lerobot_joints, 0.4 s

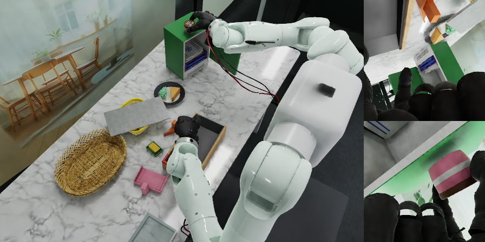R joints -54 -30 40 -103 39 54 -52, 579 -362 276, 84 32 -45, -37 93 -5, 48, tips -8 -112 203, -4 -172 194, -9 -130 105, 7 -131 92, 23 -123 99. L joints 92 -50 -55 -111 90 -22 9, 340 5 123, 14 -41 -90, 60 -69 41, 58, tips -43 109 208, -43 184 193, -21 130 100, -12 126 86, 11 123 92. Camera 24 545 1079, 32 -48 -82, -83 -55 0
{"right_j1.pos": -53.8, "right_j2.pos": -30.0, "right_j3.pos": 40.1, "right_j4.pos": -103.0, "right_j5.pos": 39.4, "right_j6.pos": 53.8, "right_j7.pos": -51.6, "right_grip.pos": 51, "right_thumb_x.pos": -7.6, "right_thumb_y.pos": -112.0, "right_thumb_z.pos": 203.0, "right_index_x.pos": -4.5, "right_index_y.pos": -172.1, "right_index_z.pos": 193.5, "right_middle_x.pos": -9.5, "right_middle_y.pos": -130.2, "right_middle_z.pos": 105.4, "right_ring_x.pos": 6.8, "right_ring_y.pos": -131.2, "right_ring_z.pos": 92.5, "right_little_x.pos": 23.3, "right_little_y.pos": -123.2, "right_little_z.pos": 99.1, "left_j1.pos": 91.9, "left_j2.pos": -50.2, "left_j3.pos": -54.8, "left_j4.pos": -110.5, "left_j5.pos": 89.8, "left_j6.pos": -21.5, "left_j7.pos": 9.3, "left_grip.pos": 61, "left_thumb_x.pos": -43.4, "left_thumb_y.pos": 108.8, "left_thumb_z.pos": 208.2, "left_index_x.pos": -43.4, "left_index_y.pos": 183.9, "left_index_z.pos": 192.9, "left_middle_x.pos": -20.7, "left_middle_y.pos": 129.5, "left_middle_z.pos": 99.8, "left_ring_x.pos": -11.7, "left_ring_y.pos": 125.7, "left_ring_z.pos": 85.6, "left_little_x.pos": 10.8, "left_little_y.pos": 122.6, "left_little_z.pos": 92.0}

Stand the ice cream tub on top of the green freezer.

{"right_j1.pos": -53.0, "right_j2.pos": -30.7, "right_j3.pos": 38.4, "right_j4.pos": -100.7, "right_j5.pos": 38.6, "right_j6.pos": 52.4, "right_j7.pos": -51.2, "right_grip.pos": 30, "right_thumb_x.pos": -8.4, "right_thumb_y.pos": -111.5, "right_thumb_z.pos": 203.2, "right_index_x.pos": -4.5, "right_index_y.pos": -172.2, "right_index_z.pos": 193.5, "right_middle_x.pos": -9.5, "right_middle_y.pos": -130.3, "right_middle_z.pos": 105.4, "right_ring_x.pos": 6.8, "right_ring_y.pos": -131.2, "right_ring_z.pos": 92.5, "right_little_x.pos": 23.3, "right_little_y.pos": -123.2, "right_little_z.pos": 99.1, "left_j1.pos": 91.9, "left_j2.pos": -50.2, "left_j3.pos": -54.8, "left_j4.pos": -110.5, "left_j5.pos": 89.8, "left_j6.pos": -21.5, "left_j7.pos": 9.3, "left_grip.pos": 63, "left_thumb_x.pos": -43.0, "left_thumb_y.pos": 108.7, "left_thumb_z.pos": 208.2, "left_index_x.pos": -42.8, "left_index_y.pos": 183.2, "left_index_z.pos": 192.9, "left_middle_x.pos": -20.7, "left_middle_y.pos": 129.5, "left_middle_z.pos": 99.8, "left_ring_x.pos": -11.7, "left_ring_y.pos": 125.7, "left_ring_z.pos": 85.6, "left_little_x.pos": 10.7, "left_little_y.pos": 122.6, "left_little_z.pos": 91.9}
